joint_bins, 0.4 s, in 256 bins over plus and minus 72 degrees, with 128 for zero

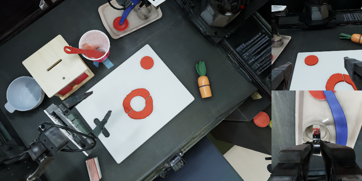R joints -43 -5 44 0 51 -37, 178 -273 64, 0 1 -100, 100 -9 0, 8. L joints -16 -11 60 -32 -46 24, -27 65 201, 10 -98 -15, -99 -9 -5, 62. Camera -110 11 693, 10 -9 -99, -63 -78 0

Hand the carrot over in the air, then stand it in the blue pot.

128 128 128 128 128 129 237 128 128 128 128 128 128 255
